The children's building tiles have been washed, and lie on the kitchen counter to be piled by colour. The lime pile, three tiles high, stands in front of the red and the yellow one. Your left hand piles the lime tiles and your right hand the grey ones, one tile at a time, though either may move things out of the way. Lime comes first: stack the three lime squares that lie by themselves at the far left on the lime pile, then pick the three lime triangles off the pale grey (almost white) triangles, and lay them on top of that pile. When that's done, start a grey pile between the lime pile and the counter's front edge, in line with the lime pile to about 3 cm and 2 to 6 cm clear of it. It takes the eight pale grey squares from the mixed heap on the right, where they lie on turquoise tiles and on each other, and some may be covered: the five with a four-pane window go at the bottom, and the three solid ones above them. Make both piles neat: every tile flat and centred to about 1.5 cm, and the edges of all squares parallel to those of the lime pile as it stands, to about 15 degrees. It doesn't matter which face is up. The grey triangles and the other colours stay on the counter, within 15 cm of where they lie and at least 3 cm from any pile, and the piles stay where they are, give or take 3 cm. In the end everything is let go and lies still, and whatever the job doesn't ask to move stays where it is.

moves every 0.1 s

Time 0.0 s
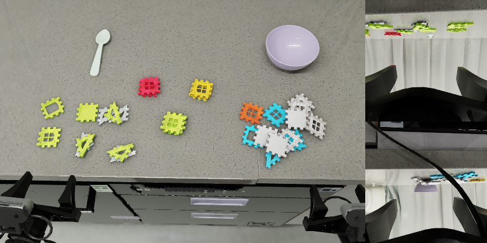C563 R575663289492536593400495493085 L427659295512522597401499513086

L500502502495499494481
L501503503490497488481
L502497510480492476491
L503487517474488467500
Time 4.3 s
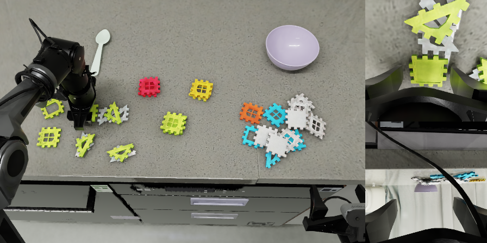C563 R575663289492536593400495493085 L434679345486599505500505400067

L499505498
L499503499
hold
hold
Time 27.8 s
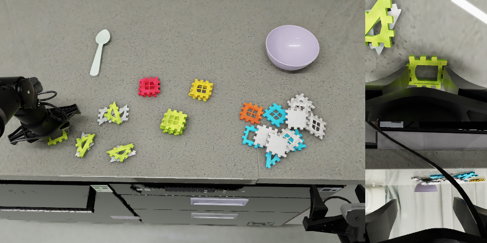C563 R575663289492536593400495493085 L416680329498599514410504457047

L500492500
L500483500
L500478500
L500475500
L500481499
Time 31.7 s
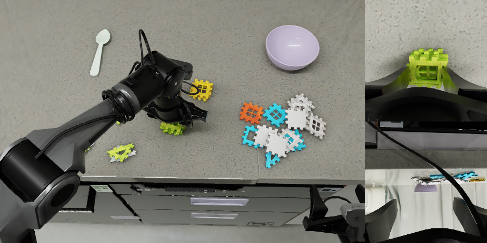C563 R575663289492536593400495493085 L489673332509599513404505528047

L500497503
L499497502
L499497501
L499498500
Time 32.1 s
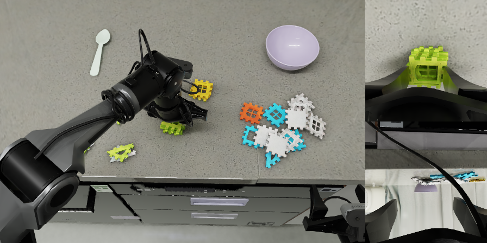C563 R575663289492536593400495493085 L489672333509599514404504528047

hold
hold
hold
hold
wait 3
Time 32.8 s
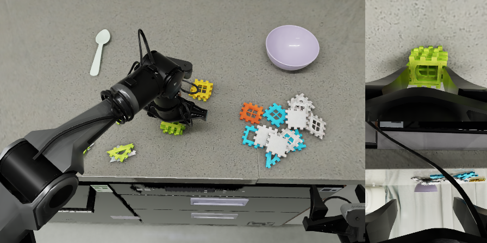C563 R575663289492536593400495493085 L489672333509599515404504528047

L500500500500500500514
L500500500500500500512
L500500500500500500509
hold
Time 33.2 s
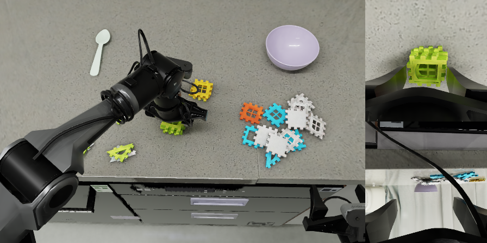C563 R575663289492536593400495493085 L489672333509599515404504528057

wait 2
L499494500
L499488499501500499500
L487485491500503500500
L476484483499507501500
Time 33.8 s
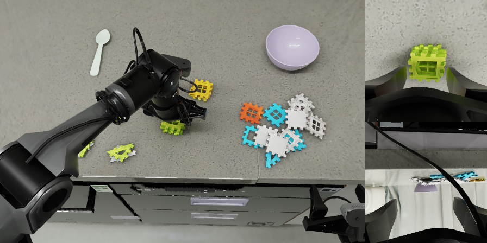C563 R575663289492536593400495493085 L488669332510598516405505529057

L462492474498526504500
L454500469497543505500
L453504468497556505500
L457505469498560503500
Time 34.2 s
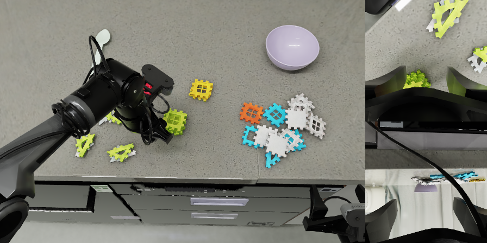C563 R575663289492536593400495493085 L471666322511599509428501569057

L459507469498551501500
L459509468498541500500
L471514476497523499500
L482518484497511499500
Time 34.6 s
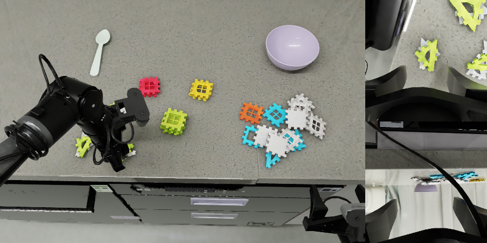C563 R575663289492536593400495493085 L457667314513599504463501593057

L495516493497504499500
L500512496497501498500
L503509498496500498500
L503508498496499499500
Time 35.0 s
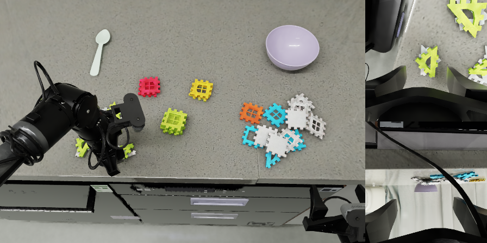C563 R575663289492536593400495493085 L455669313513599505465500594057

L503508498496499499500
L503508498496500499500
L503508498496500499500
L502506498497500500500
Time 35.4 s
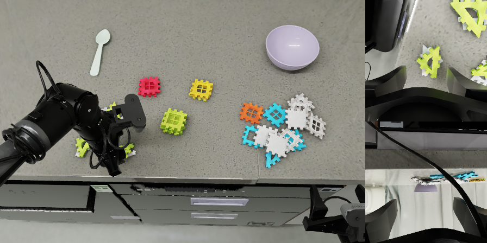C563 R575663289492536593400495493085 L456670312514599503464503593057

L501504499
hold
hold
hold
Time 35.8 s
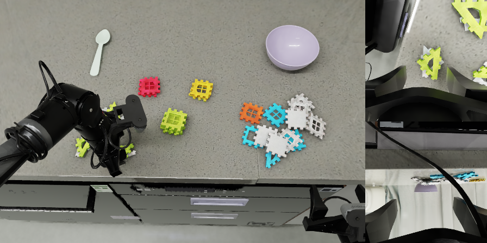C563 R575663289492536593400495493085 L456671312514599502464503593057

hold
L500510500500500500496
L500521500
L500524500
L500522500
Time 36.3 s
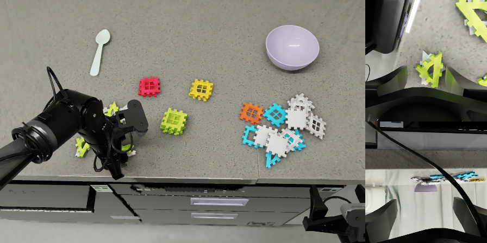C563 R575663289492536593400495493085 L456676312514599501464504593054

L500512500
L500505500
hold
hold
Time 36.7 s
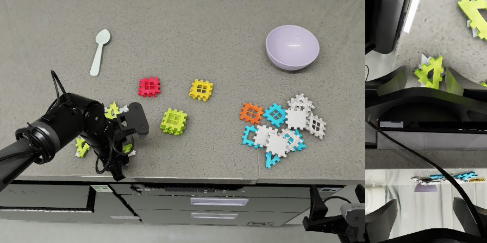C563 R575663289492536593400495493085 L456678312514599501464504593054

hold
L500501500500500500460
L500501500500500500460
L500501500500500500462
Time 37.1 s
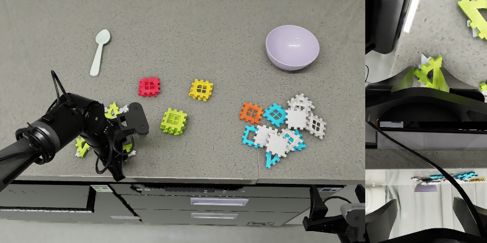C563 R575663289492536593400495493085 L456678312514599502464504593035

L500500500500500500467
L500500500500500500467
L500500499500500500467
L500492500
L500483500
L500478500
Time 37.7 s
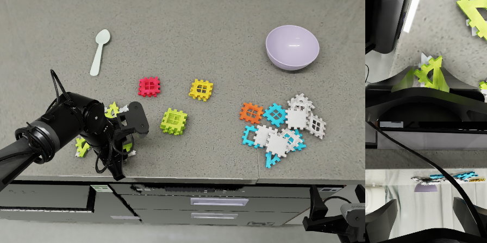C563 R575663289492536593400495493085 L456677313514599501464504593035

L500475500
L500481500
L499487500
L499492500
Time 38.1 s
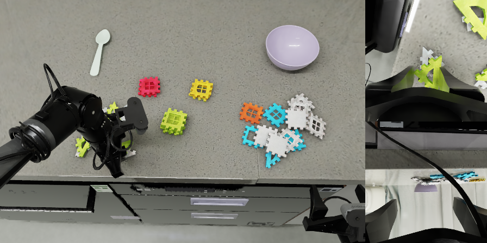C563 R575663289492536593400495493085 L456673312514599501465504594035

L499493500
L500493501
L499493501
L500494501
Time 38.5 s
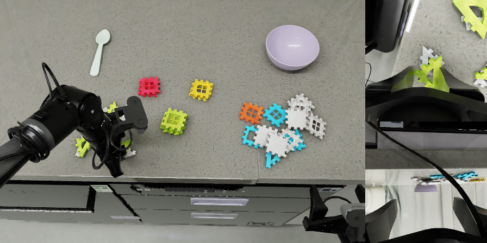C563 R575663289492536593400495493085 L456672313514599502465504594035

L499497500
hold
hold
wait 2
L510497506500496500490
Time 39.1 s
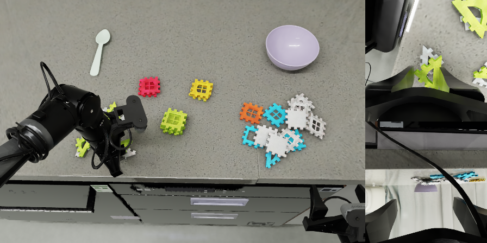C563 R575663289492536593400495493085 L456671313514599502464503593035

L519495512500492499490
L534492520500474499490
L543492525499457499490
L547491527499444498490
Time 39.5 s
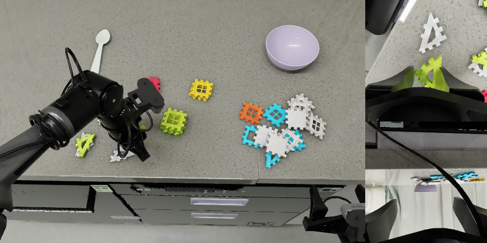C563 R575663289492536593400495493085 L468668319514599507437503577035

L547490528500439497490
L546490528502449495490
L547490529504461495490
L535500522503479497490
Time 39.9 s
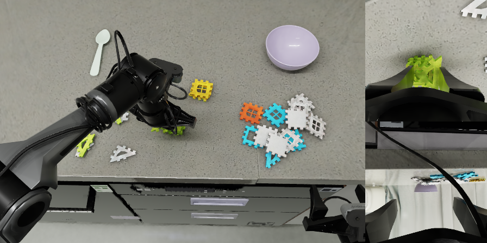C563 R575663289492536593400495493085 L485666328511598515406506533035

L524509515501491500490
L510513508
L504511505500500502490
L501503504
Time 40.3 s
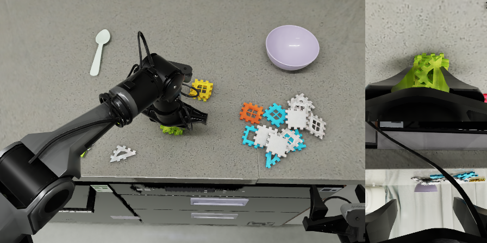C563 R575663289492536593400495493085 L489671329509599512404505527035

L501497504
L501496503503501499490
L501496503
L501496503503501499490
L501496503
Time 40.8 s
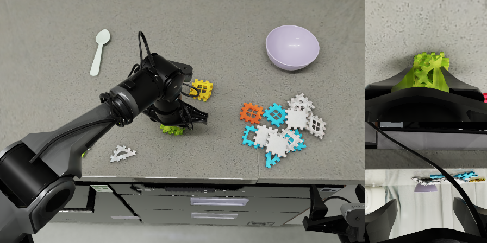C563 R575663289492536593400495493085 L490672330509599513404505527035

L501496502
L500497501
L500497500
L500498500
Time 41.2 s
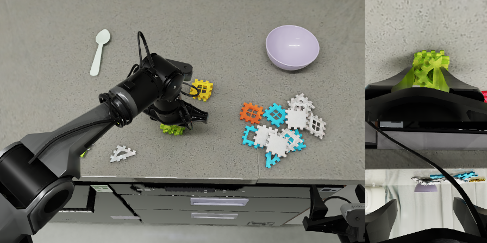C563 R575663289492536593400495493085 L490671330509599514404505528035

hold
hold
hold
hold
L500500500500500500520
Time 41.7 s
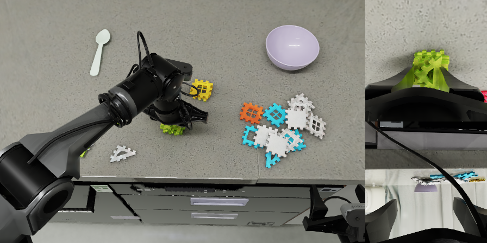C563 R575663289492536593400495493085 L490671330509598515404505528036

L500500500500500500520
L500500500500500500516
hold
hold
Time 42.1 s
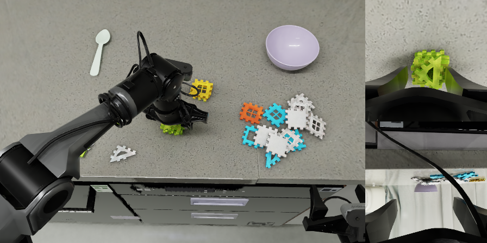C563 R575663289492536593400495493085 L490671330510598515404505528053

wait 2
L499493500
L498487500502500499500
L480484504501497499500
L463485508500494500500
L441493512498478501500
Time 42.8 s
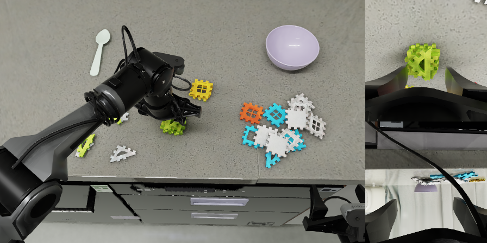C563 R575663289492536593400495493085 L484666332511598518403506524053

L427501514495463501500
L422505513495454500500
L422506513496451500500
L434512510496463501500
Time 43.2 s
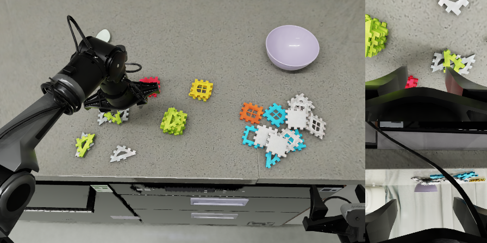C563 R575663289492536593400495493085 L460666339502598518403506477053

L448518508495476502500
L469524504495488502500
L484528503497494501500
L493523501497497501500
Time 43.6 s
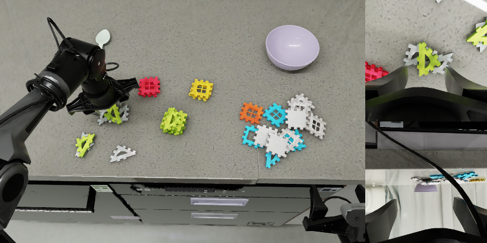C563 R575663289492536593400495493085 L451671341499599516407505464053

L496516501498498501500
L496509500498498501500
L495508500498498501500
L495507499498498501500
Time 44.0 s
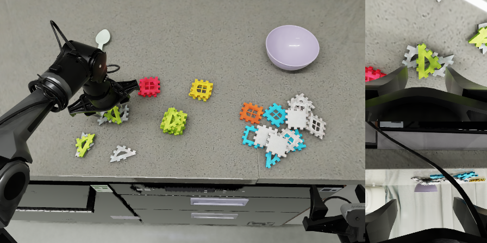C563 R575663289492536593400495493085 L451673341499599516407504464053

L496507499498498501500
L496506500
L498504500
L498502500
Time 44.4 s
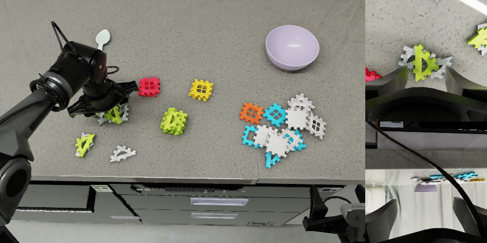C563 R575663289492536593400495493085 L450674341498599514407503462053

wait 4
L500505500
L500511500
L501513500
L501513500
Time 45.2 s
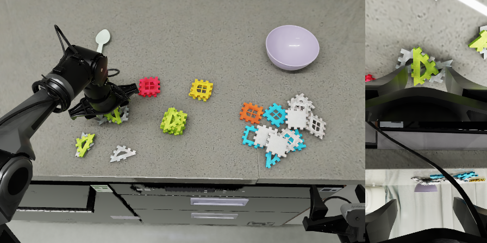C563 R575663289492536593400495493085 L450677341497599514407503462053

L501508500
L501503500
L501501500
hold
hold
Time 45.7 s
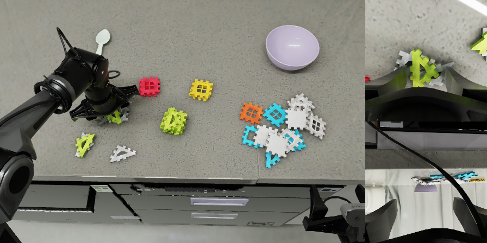C563 R575663289492536593400495493085 L450678341497599514407503462053

L501500500500500500460
L500500500500500500460
L500500500500500500462
L501500500500500500467
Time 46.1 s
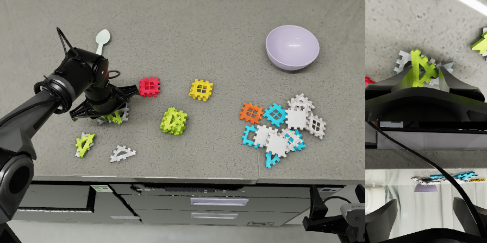C563 R575663289492536593400495493085 L450678341497599514408503462035

L500500500500500500467
L500500500500500500467
L500492500
L500484500
L500479500
L500476499
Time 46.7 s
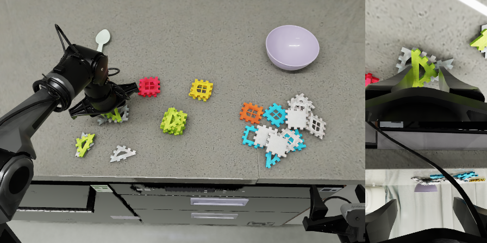C563 R575663289492536593400495493085 L450676341497599514408503462035

L500480499
L500486499
L501491499
L501492499
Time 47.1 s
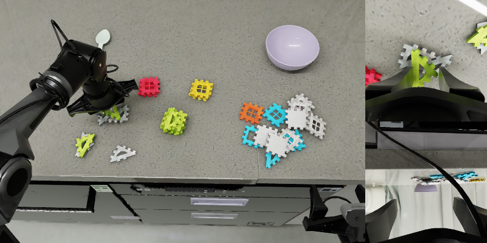C563 R575663289492536593400495493085 L450673341497599514408503461035

L501492499
L501494499
L501496500
hold
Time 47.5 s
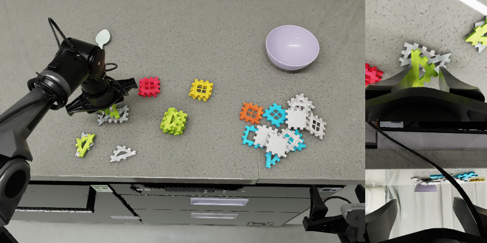C563 R575663289492536593400495493085 L449672341497599515408503461035

hold
hold
hold
L515497498500504499490
L528494496500508499490
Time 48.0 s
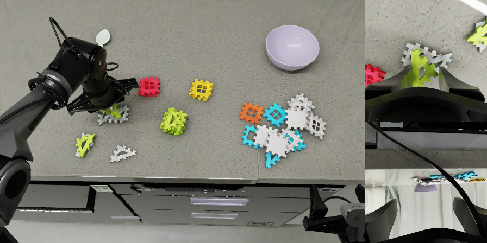C563 R575663289492536593400495493085 L452671341498599515407503464035

L553488493502527499490
L571485490503543498490
L580484488505547498490
L580484488506544498490
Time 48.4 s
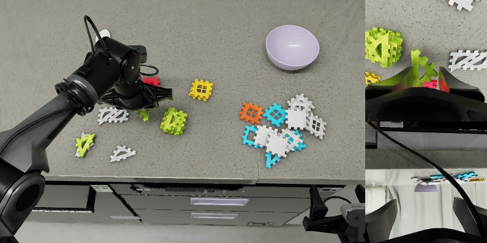C563 R575663289492536593400495493085 L474665337507598519400506508035

L563498491503527499490
L547510494500513500490
L525518498498503501490
L510520500
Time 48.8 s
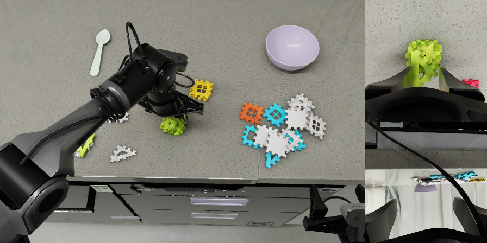C563 R575663289492536593400495493085 L488667333510598517404505527035

L503513502
L501507503
L501505503
L501504503
L501504503
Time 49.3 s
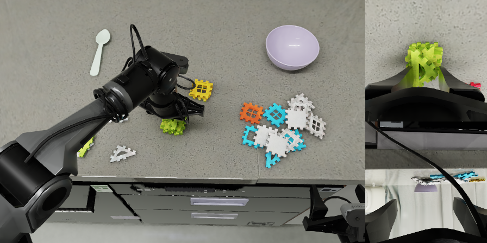C563 R575663289492536593400495493085 L488668333509598516404505526035

L501504503
L501504502
L500503501
hold
